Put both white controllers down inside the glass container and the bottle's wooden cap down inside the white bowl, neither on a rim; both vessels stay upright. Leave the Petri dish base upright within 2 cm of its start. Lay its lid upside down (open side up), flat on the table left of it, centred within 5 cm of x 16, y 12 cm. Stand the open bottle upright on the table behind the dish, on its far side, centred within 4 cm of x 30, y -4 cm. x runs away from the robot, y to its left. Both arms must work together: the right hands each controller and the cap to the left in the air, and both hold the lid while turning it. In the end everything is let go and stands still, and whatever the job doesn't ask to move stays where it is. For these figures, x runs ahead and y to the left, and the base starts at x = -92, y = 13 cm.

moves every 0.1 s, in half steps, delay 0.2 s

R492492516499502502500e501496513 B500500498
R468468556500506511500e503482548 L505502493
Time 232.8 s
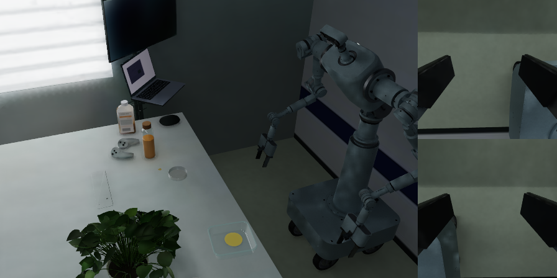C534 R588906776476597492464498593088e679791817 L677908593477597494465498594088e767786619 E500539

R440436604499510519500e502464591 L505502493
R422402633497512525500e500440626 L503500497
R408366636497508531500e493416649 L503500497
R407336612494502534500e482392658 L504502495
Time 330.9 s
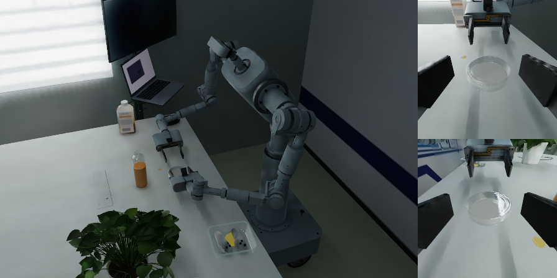C534 R454826681532527409406500467088e506796791 L463826653469527591595500532088e575799572 E500560

R502514488 L501520503
R501512490 L501518503
R501512492 L502516501
R500512494 L502514501
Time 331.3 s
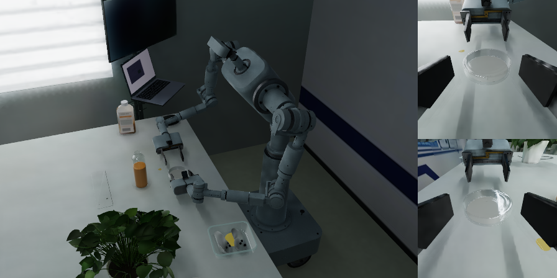C534 R455830679532527409406500467088e506796789 L464831653469528591595500532088e575800573 E500560

R500510494 L502512501
R500506494 L502508501
R502506494 L499506504
R502508494 L498508506
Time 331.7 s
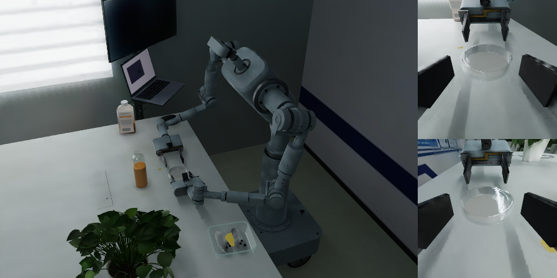C534 R455832677532527409406500467088e506797788 L464833653469528591595500532088e575800574 E500560

R502506494 L498508506
R502506494 L499506504
R501506496 L499506504
R501504496 L499506504
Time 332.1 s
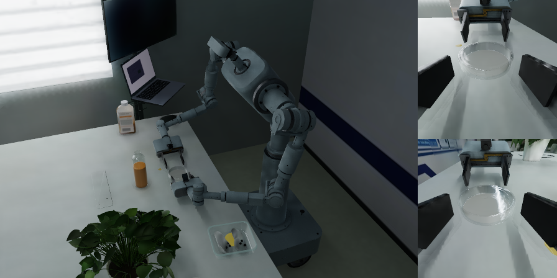C534 R455834676532527409406500467088e506797787 L464835654469528591595500533088e575800574 E500560

R501504496 L499504504
R499504496 L499504502
R499504496 L499504502
R501504496 L499504502
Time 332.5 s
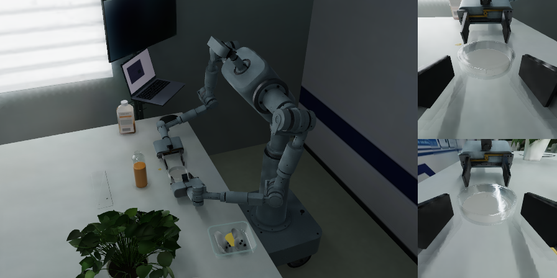C534 R455835676532527409406500467088e506797786 L464836655469528591595500533088e574800575 E500560

R501504498
R501502496 L499502502
R501502496 L499502504
R501502496 L499502504
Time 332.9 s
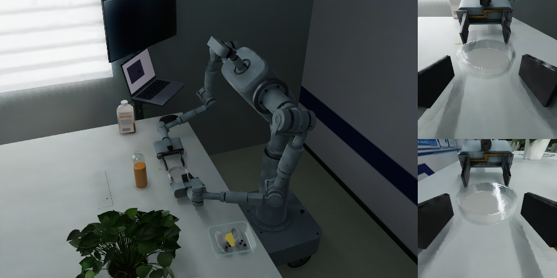C534 R455836675532527409406500467088e506797786 L463837655469528591594500533088e574800575 E500560

R501502496 L499502504
R501502496 L499502504
R502502494 L499502504
R502502494 L499502504
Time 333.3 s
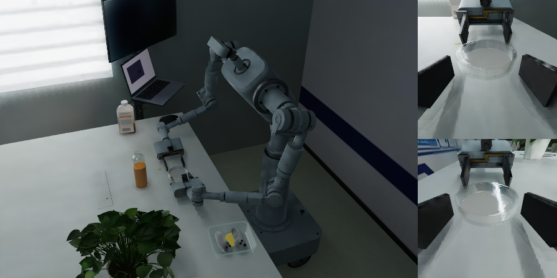C534 R456836674532527409406500467088e506798785 L463837656469528591594499533088e574800576 E500560

R499500496 L499502502
R499500497500500500495 L499500502500500500495
R500500500500500500495 L498500499500500500495
R500500500500500500495 L500500500500500500495
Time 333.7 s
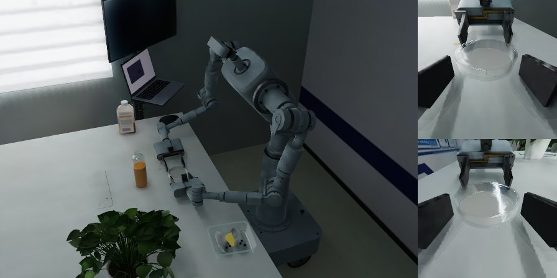C534 R456836674532527409406500467085e506798785 L463837657469528591594499533085e573800576 E500560

R500500500500500500495 L500500500500500500495
R500500500500500500495 L500500500500500500495
R500500500500500500495 L501500498500500500495
R501500498500500500495 L500500500500500500495
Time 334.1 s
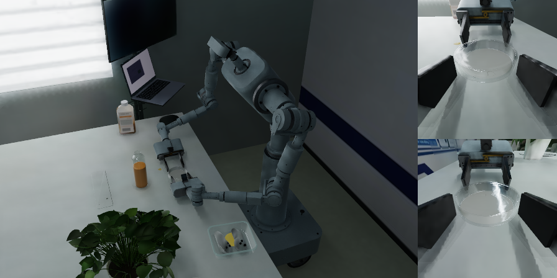C534 R456836674532527409406500467080e506798785 L463837657469528591594500533079e573800576 E500560

R501500498500500500495 L500500500500500500495
R500500500500500500495 L501500498500500500495
R500500500502500501507 L500500500500500500495
L500500500500500500495
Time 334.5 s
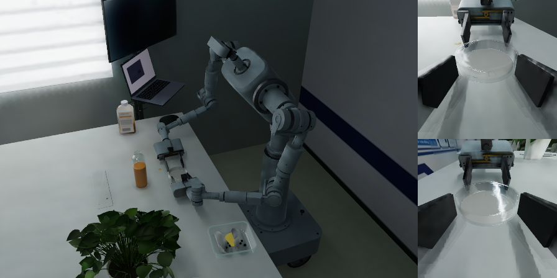C534 R456836673532527409406500467080e506798785 L462837656468528591594500533077e573800576 E500560

L500500500500500500507
hold
hold
hold
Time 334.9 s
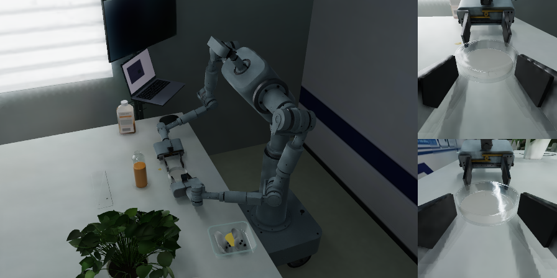C534 R456836673532527409406500467080e506798785 L462838656468528591594500533076e573800576 E500560

R500488500496500499500 L500488500
R500476500 L500476500504500501500
R500484500498500499500 L501484498
R500484500496500499500 L501484498504500501500
R501474498494500498500 L500474500506500502500
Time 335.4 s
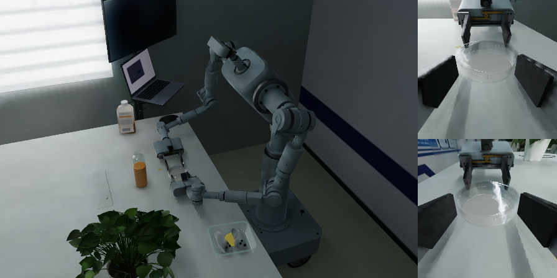C534 R456834674532526409406500467079e506798785 L462835656468526591594500533076e573800576 E500560

R501484498 L498484499
R502484501496500492500 L502486501508500494500
R504476501495500483500 L504476501512500489500
R503476497499502474500 L503474497516498480500
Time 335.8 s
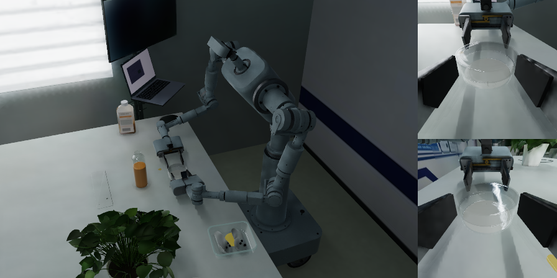C534 R456830674533522408406502467079e506798785 L463830656469522592594497533076e574800576 E500560

R504476495501502466500 L506476496520498473500
R506478494501502466500 L504480495520498473500
R505482493503502467500 L504482495518498473500
R505482491504502465500 L505482491519496471500
